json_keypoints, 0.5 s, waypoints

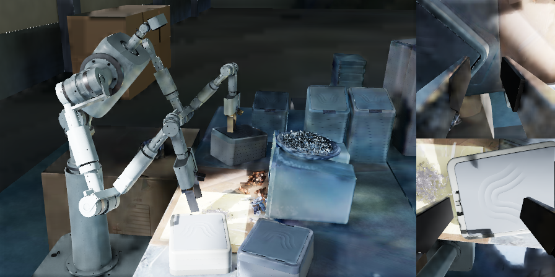R 384 -400 180, 24 4 -97, 1 -100 -3, 88. L 466 355 199, 0 0 -100, -22 -98 0, 38. Camera 570 -1774 921, -10 93 -34, 99 10 0
{"right": {"points": [354.8, -404.5, 296.8, 383.1, -346.3, 182.3, 384.4, -453.9, 178.6]}, "left": {"points": [466.6, 355.3, 318.6, 459.8, 326.4, 198.7, 472.4, 383.3, 198.5]}}

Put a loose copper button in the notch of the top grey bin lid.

{"right": {"points": [354.9, -404.5, 296.9, 383.2, -346.3, 182.3, 384.3, -453.9, 178.6]}, "left": {"points": [510.7, 186.3, 245.6, 492.4, 163.8, 125.6, 526.5, 210.1, 125.5]}}
